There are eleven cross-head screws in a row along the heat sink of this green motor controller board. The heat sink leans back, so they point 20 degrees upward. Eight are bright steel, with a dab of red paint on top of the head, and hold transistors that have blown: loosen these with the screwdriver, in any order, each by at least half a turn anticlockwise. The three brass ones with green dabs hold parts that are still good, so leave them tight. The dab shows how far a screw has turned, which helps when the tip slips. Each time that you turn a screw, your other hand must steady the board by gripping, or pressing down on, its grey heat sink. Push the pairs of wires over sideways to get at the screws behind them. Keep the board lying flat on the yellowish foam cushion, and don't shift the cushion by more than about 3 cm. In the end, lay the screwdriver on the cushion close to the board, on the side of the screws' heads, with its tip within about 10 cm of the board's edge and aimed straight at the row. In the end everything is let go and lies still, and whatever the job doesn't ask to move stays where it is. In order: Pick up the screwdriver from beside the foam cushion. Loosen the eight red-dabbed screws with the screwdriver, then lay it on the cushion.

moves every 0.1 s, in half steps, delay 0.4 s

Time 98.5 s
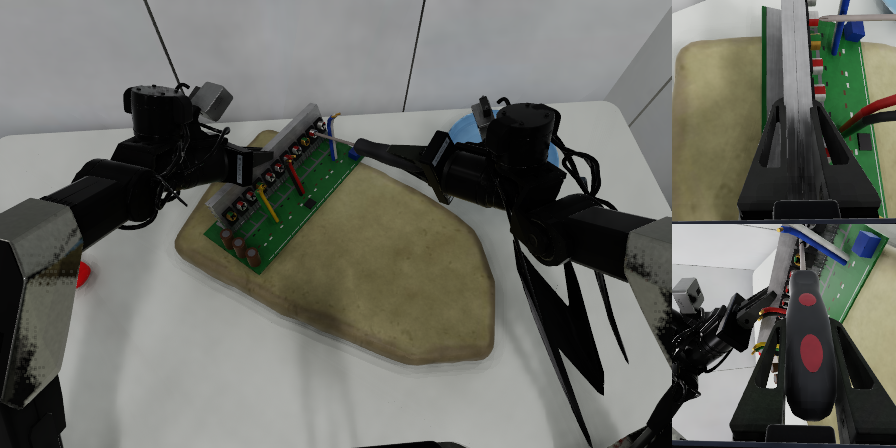C561 R518624346425535556542591501026 L473636355565552555575466444016

R502504498578462437490 L507506493
R502504500580462437490 L507506493
R502502500580462437490 L507506493
R502504500580464437490 L507506493
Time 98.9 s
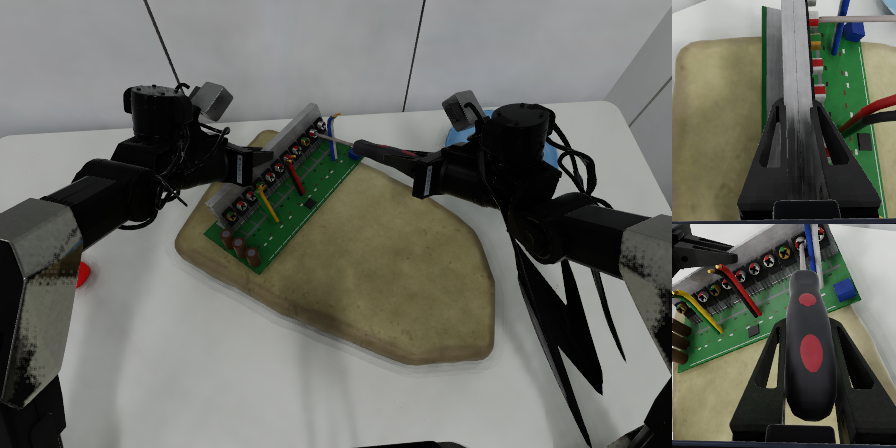C561 R518625347425535556566534567026 L473636355565552555575466444016

R502504500580464437490 L507506493
R504504500580462437490 L507506493
R504504500582462437490 L505506492
R504504500582462439490 L507506493
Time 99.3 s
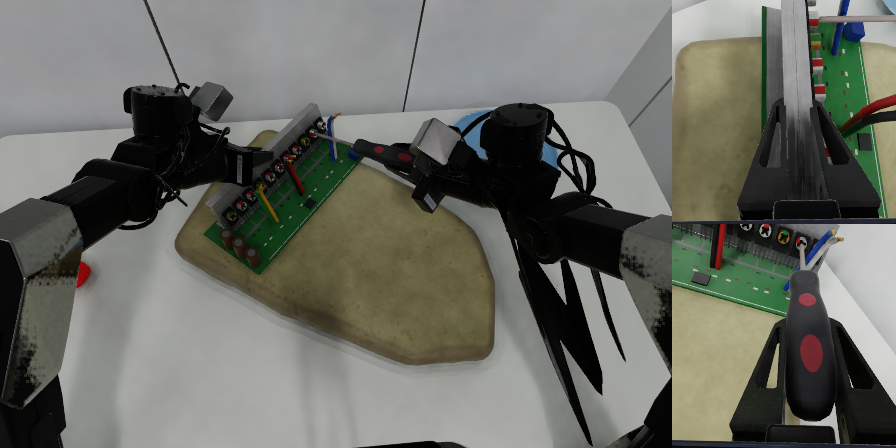C561 R517625347425536556541459581026 L473636355565552555575466444016

R504502500582462439490 L507506493
R504502500582462437490 L507506493
R502502498580462437490 L507506493
R502500498580462439490 L507506493
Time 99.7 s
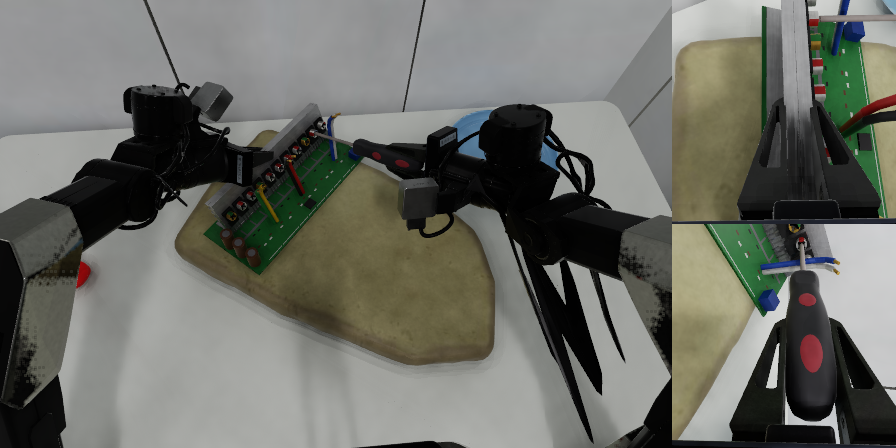C561 R517625347426536556489410543026 L473636355565552555575466444016

R502500500582462439490 L507506493
R513496493547478466490 L507506493
R522492484511494493490 L507506493
R524486478487506511490 L507506493
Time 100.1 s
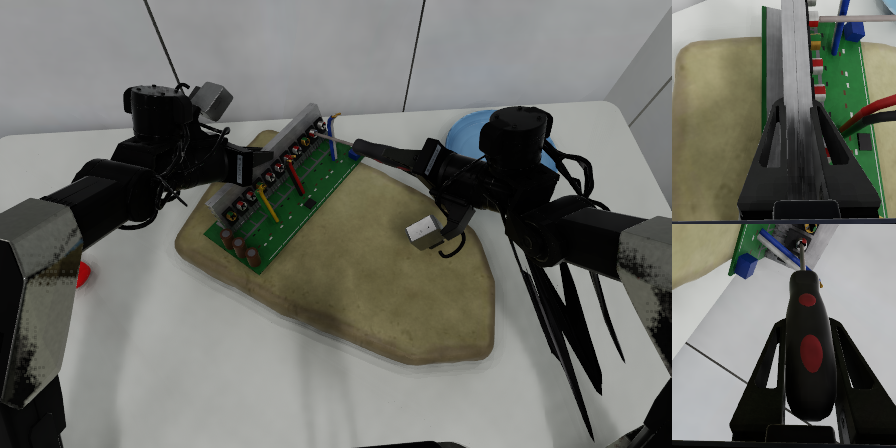C561 R517626347426536557444420477026 L473636355565552555575466444016

R526488478476512518490 L507506493
R507496471474512518490 L507506493
R487500465476510516490 L507506493
R483502470485506511490 L507506493
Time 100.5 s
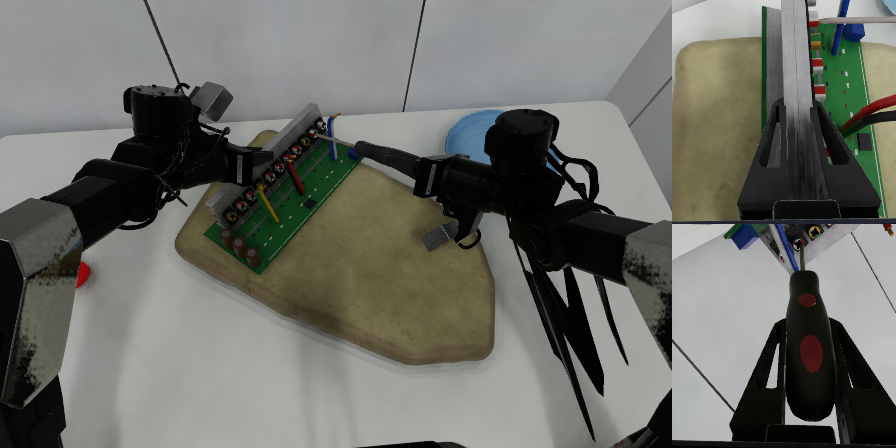C561 R519624345425535557435442451026 L473636355565552555575466444016

R481500472489504509490 L507506493
R486502477489506509490 L507506493
R486500475489504507490 L505506492
R488502479491502505490 L505508492
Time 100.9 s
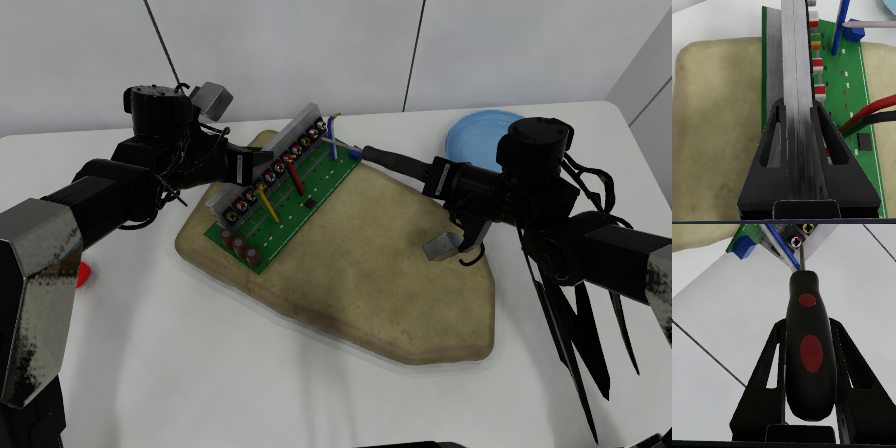C561 R520623341426535558439428466026 L473636355565552555575466444016

R492502483491502505490 L507506493
R495504487494502503490 L505506492
R499502492463516527490 L507506493
R500500496431532552490 L507506493
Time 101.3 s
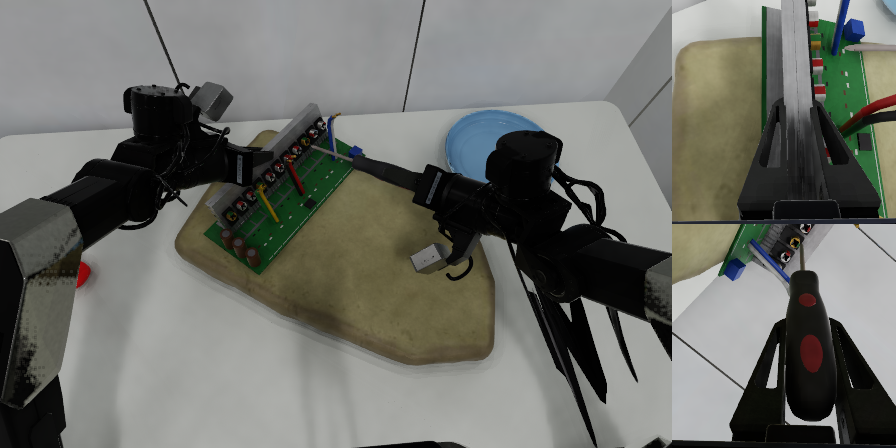C561 R517623337426535558442423473026 L473636355565552555575466444016

R500500496422536559490 L507506493
R500500496422536559490 L505508492
R500498498422536559490 L507506493
R500498498422536559490 L507508493
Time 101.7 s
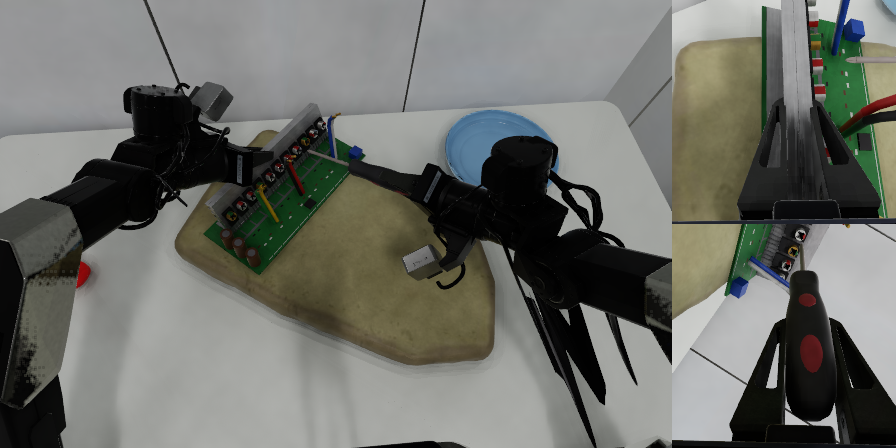C561 R516623335426535558454411495026 L473636355565552555575466444016

R500498498422538559490 L505506492
R500500498422536559490 L507508493
R500498498422536559490 L507506493
R500498498422536559490 L507506493
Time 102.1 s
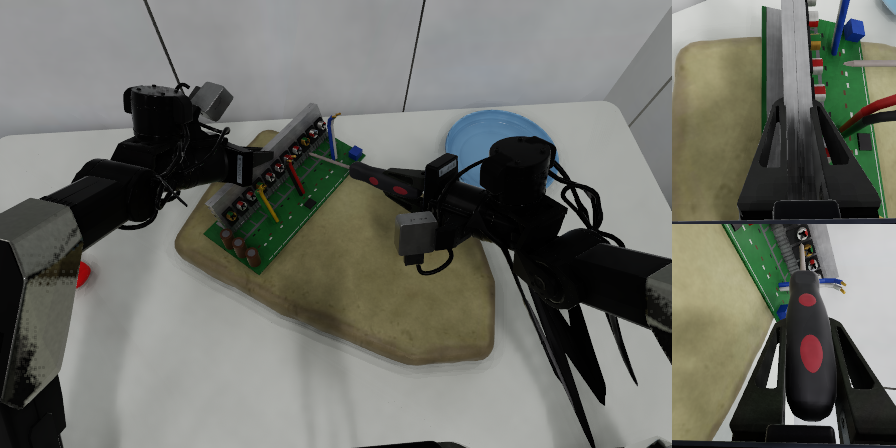C561 R516624335426536557502416555026 L473636355565552555575466444016

R502498498424536559490 L507506493
R502498498422536561490 L507506493
R500498498422536561490 L505506492
R500500498422536559490 L507506493
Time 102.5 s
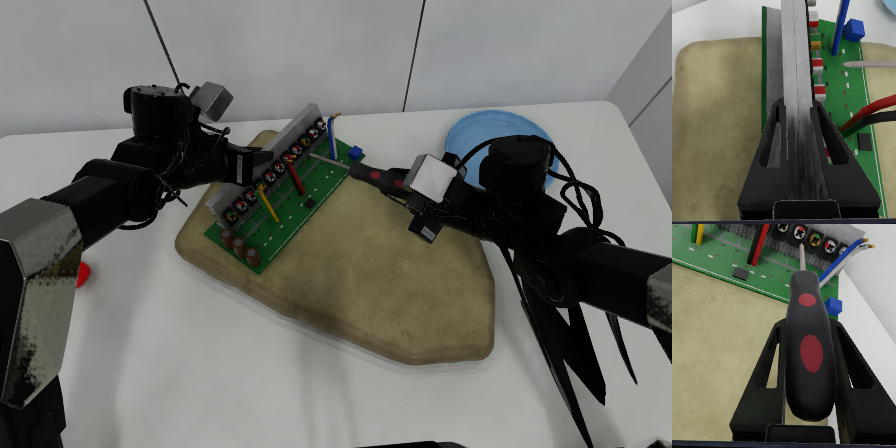C561 R516624335427537557549470582026 L473636355565552555575466444016

R502500498422536559490 L507506493
R502500498422536559490 L505506492
R500500498422536561490 L507506493
R500500498424536561490 L505506492
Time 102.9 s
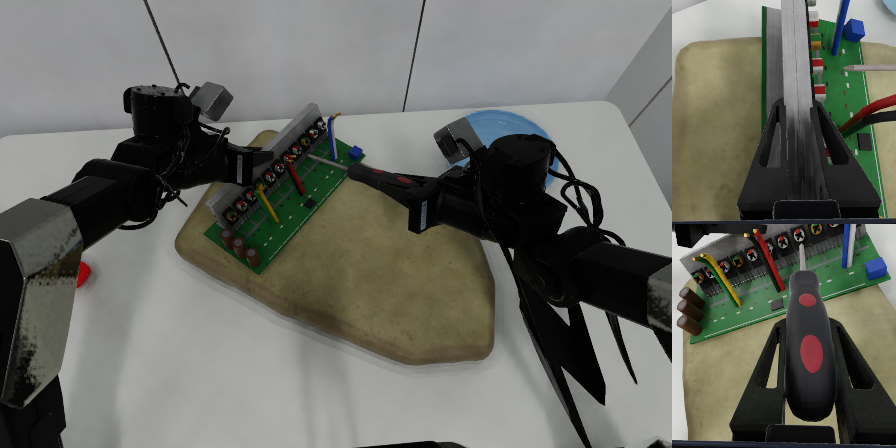C561 R515624335426536557567541562026 L473636355565552555575466444016

R502504498422536559490 L505506492
R502506498420536559490 L507506493
R502506498420536559490 L507508493
R502506498422536559490 L507508493
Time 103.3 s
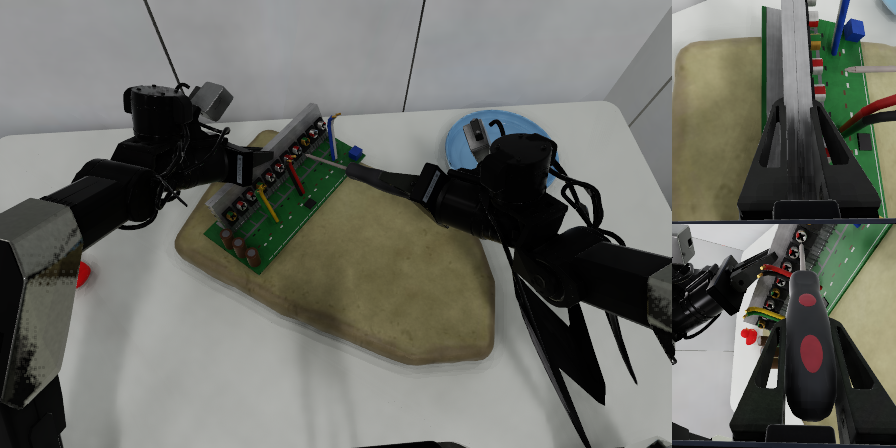C561 R515623335425535556546589506026 L473636355565552555575466444016

R502506498422536559490 L507506493
R502506498422536559490 L507508493
R500506502442526543490 L507506493
R495508506464516525490 L505506492
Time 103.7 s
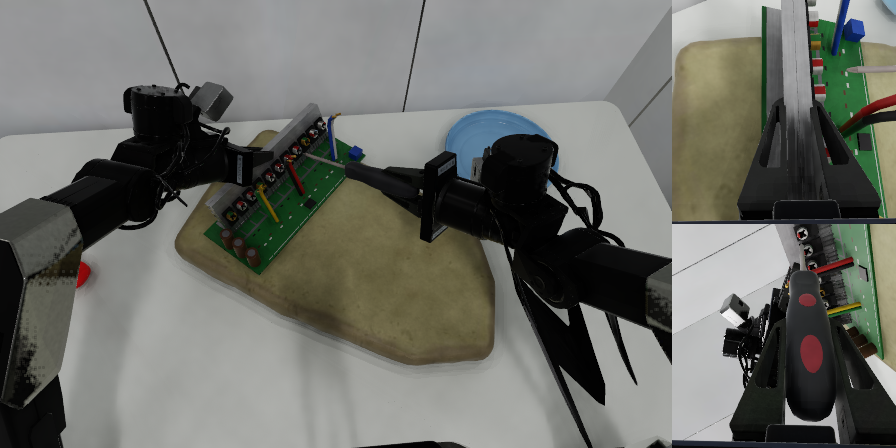C561 R515622335425534556499584446026 L473636355565552555575466444016

R493510505470514519490 L507508493
R495506506472514521490 L507506493
R498504504483508512490 L507506493
L505506492
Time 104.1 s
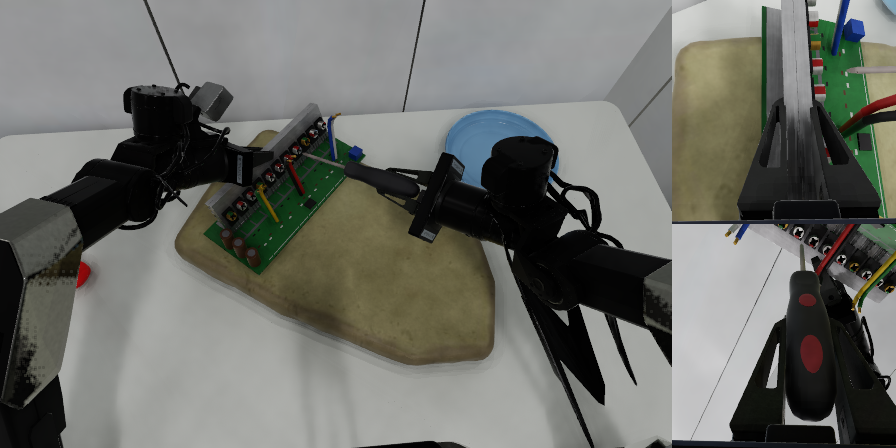C561 R515623335425534556460544420026 L473636355565552555575466444016

L507508493
L507508493
L507506493
L505506492
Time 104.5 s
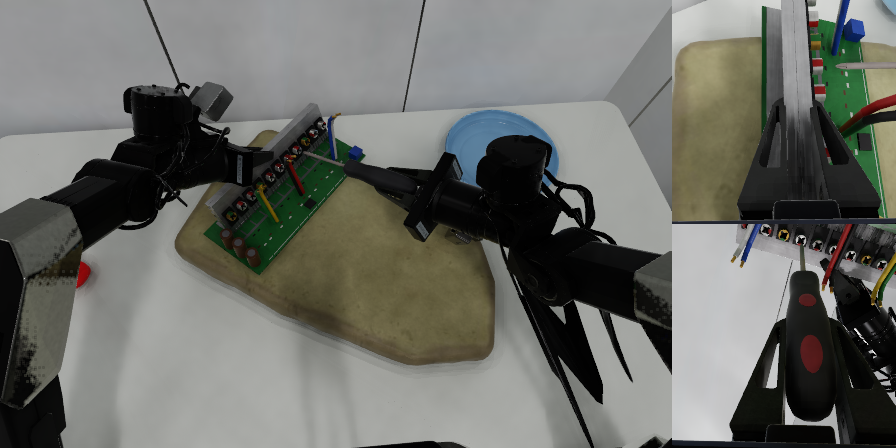C561 R514624336425535557450527418026 L473636355565552555575466444016

L507506493
L505506492
L505506492
L505508492
L505508492
L505506492
L507506493
R493504505 L505508492
R489508511 L505506492
R485508515 L507506493
R483508514 L505508492
R489502509537482473490 L507508493
R496502504571466446490 L507508493
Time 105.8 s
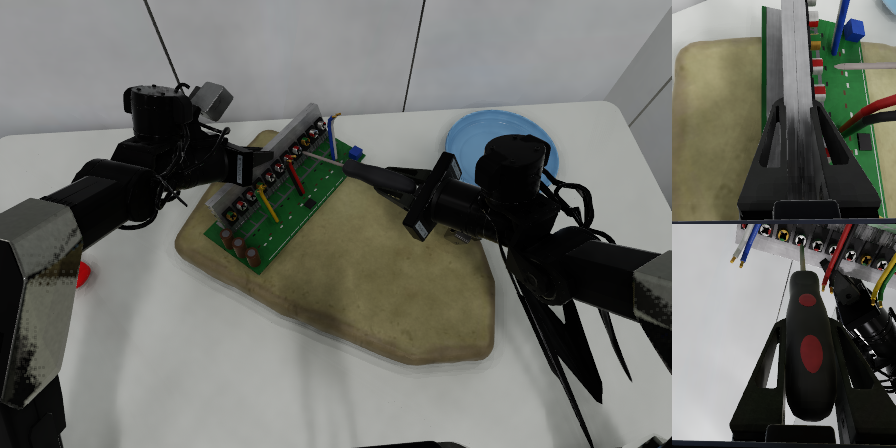C561 R514624337426535557450526418026 L473636355565552555575466444016

R498500502584462438490 L507506493
R500500502584462438490 L507506493
R498500500582460437490 L507506493
R498500500582460437490 L507506493
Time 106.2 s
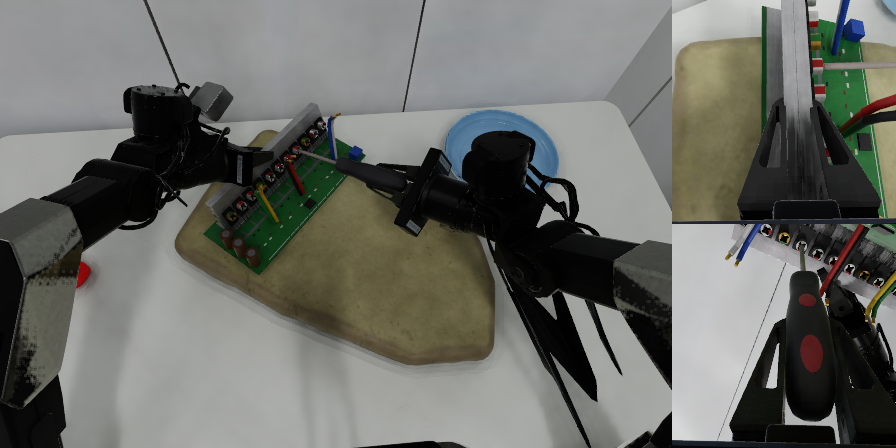C561 R511626339426535557462547421026 L473636355565552555575466444016

R500500500582460437490 L505506492
R500502500582462437490 L507506493
R500502502582462437490 L507506493
R500502500582462437490 L505506492
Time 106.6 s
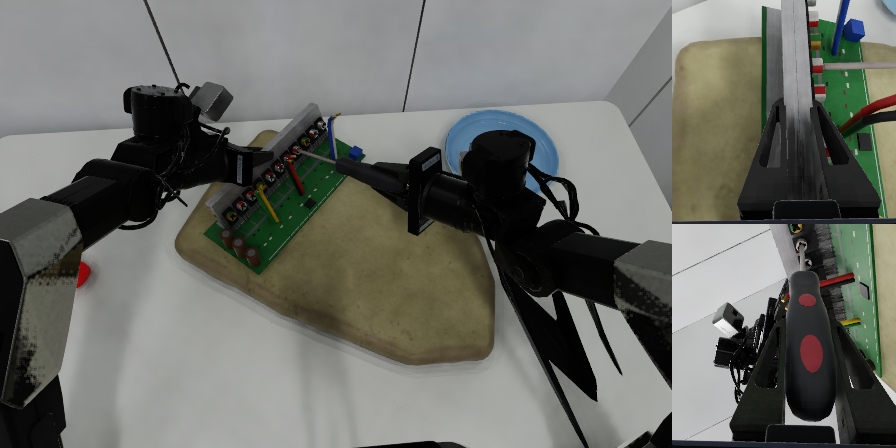C561 R511625339425535557514592463026 L473636355565552555575466444016

R500502500582462437490 L507506493
R500502500580462437490 L505508492
R500502502580462435490 L507506493
R502502502582462435490 L507506493
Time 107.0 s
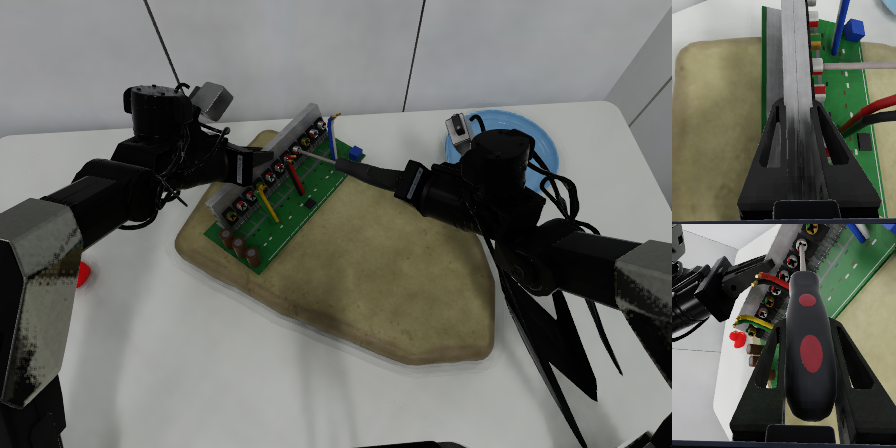C561 R511625339425535556557576529026 L473636355565552555575466444016

R502504502582462437490 L505506492
R502504502582464437490 L507508493
R502504502582464437490 L505506492
R502504502584464438490 L507506493
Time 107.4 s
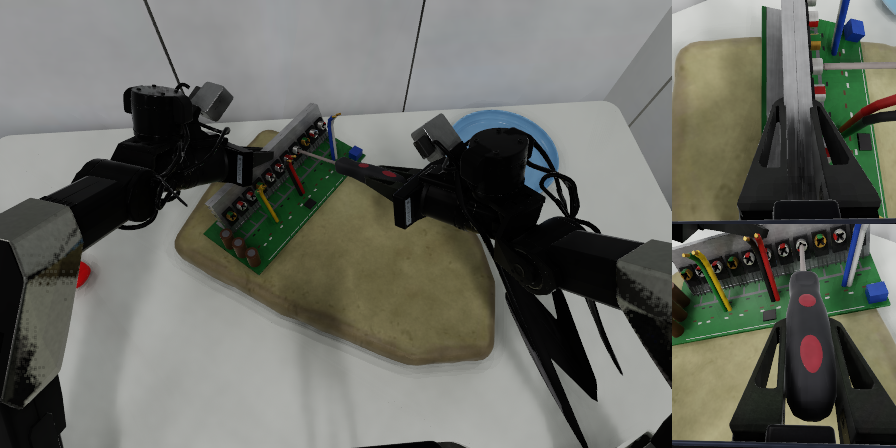C561 R511625338425535556563511577026 L473636355565552555575466444016

R502502504584462438490 L507506493
R502502504584464438490 L507506493
R502500504584464438490 L505508492
R502500504584462438490 L505506492
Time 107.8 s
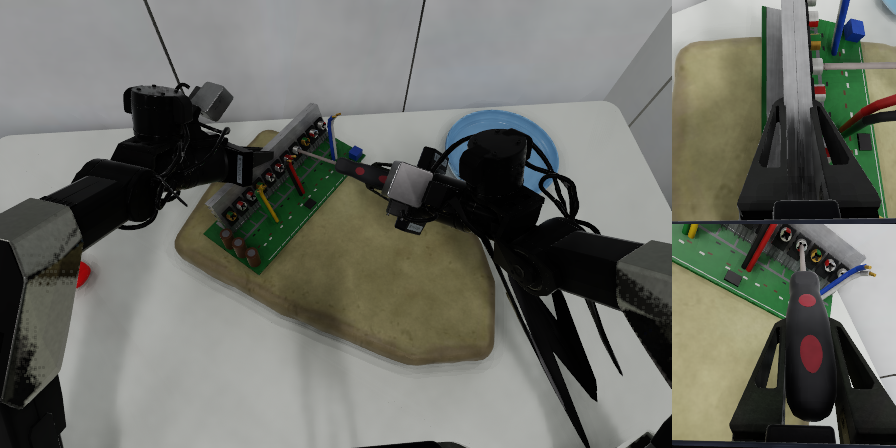C561 R511625338425536556527440575026 L473636355565552555575466444016

R502500504584462438490 L505508492
R502500504584464438490 L505506492
R502498504584462440490 L507506493
R502498504584462440490 L505506492
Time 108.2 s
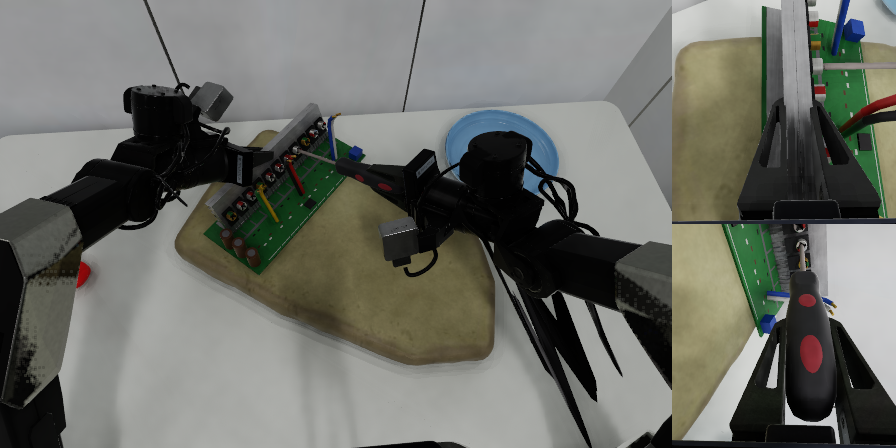C561 R511626338425536556474407524026 L473636355565552555575466444016

R510494497550478464490 L505506492
R519490490513496493490 L507506493
R524488484489506511490 L505508492
R526484480478510520490 L505506492
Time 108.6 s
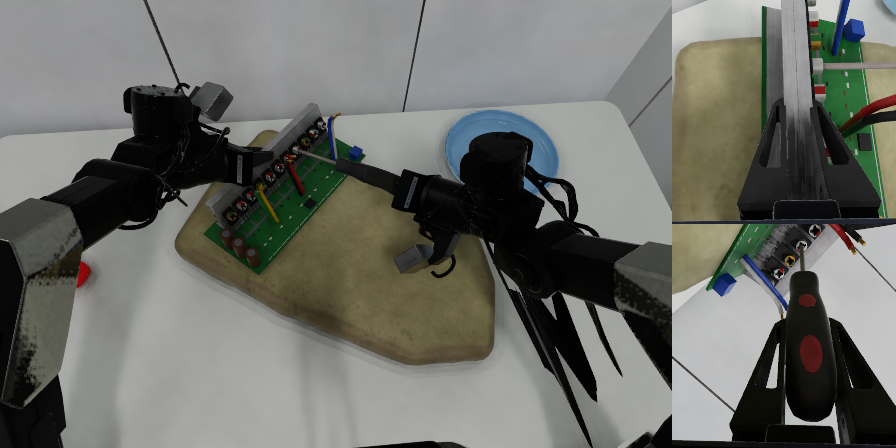C561 R511626338426536557437435458026 L473636355565552555575466444016

R528490503472514521490 L505506492
R530498523470514519490 L505508492
R531500535472514521490 L505508492
R530498539472514521490 L505506492
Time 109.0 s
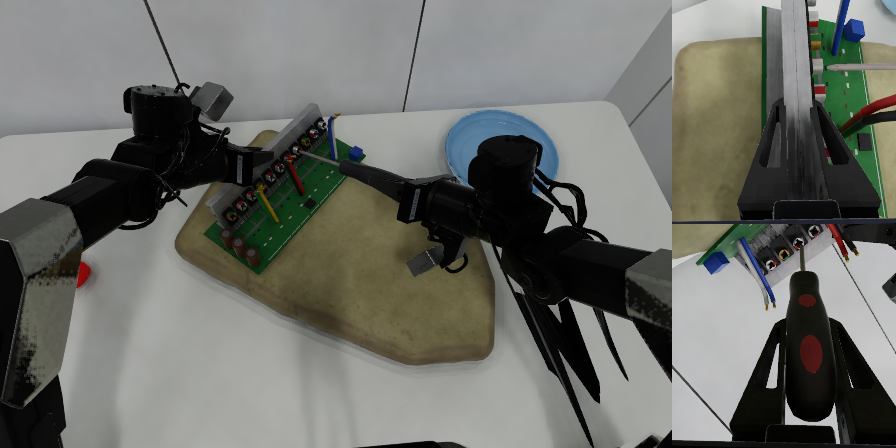C561 R513624336425535557436441451026 L473636355565552555575466443016

R522500524483508512490 L505506492
R520498522487508511490 L505506492
R518498520483508514490 L507506493
R520500524483508512490 L505508492
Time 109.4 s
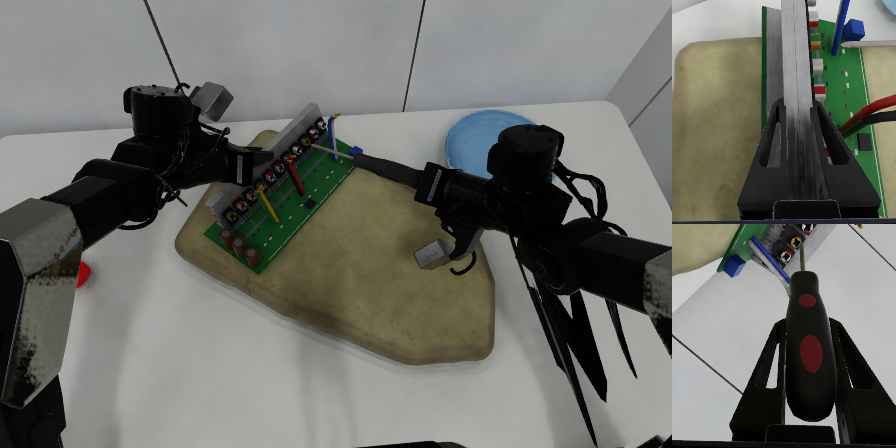C561 R518623339425535556442423472026 L473636355565552555575466443016

R512500517491506507490 L505506494
R502500502487508511490 L505506494
R497500492480510516490 L505506494
R497498490485506513490 L505508494
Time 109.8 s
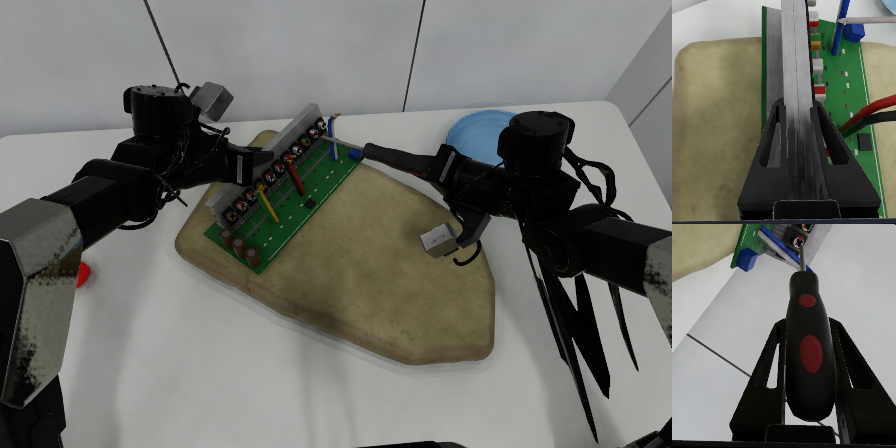C561 R521623344426536556448416485026 L473636355565552555575466443016

R501498494461520530490 L505508494
R498500496431534554490 L505506494
R500500496420538561490 L505506494
R500500498420536561490 L505506494
